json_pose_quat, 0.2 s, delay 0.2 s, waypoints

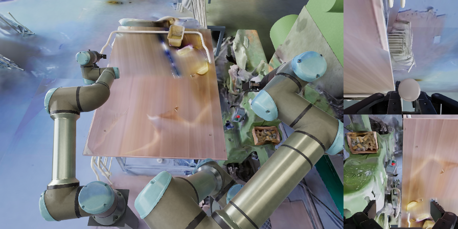R 374 -337 462, 48 1 -88, 0 100 1, 88. L 990 521 80, 79 1 -61, 0 100 0, 18. Camera -167 2 1084, 56 0 -83, 3 -100 2
{"right": {"position": [0.374, -0.337, 0.462], "rotation": [0.248, 0.001, 0.969, 0.003], "gripper": 0.088}, "left": {"position": [0.990, 0.521, 0.080], "rotation": [0.441, -0.001, 0.898, 0.003], "gripper": 0.018}}

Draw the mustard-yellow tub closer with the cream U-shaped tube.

{"left": {"position": [0.964, 0.524, 0.075], "rotation": [0.448, 0.000, 0.894, 0.003], "gripper": 0.000}}
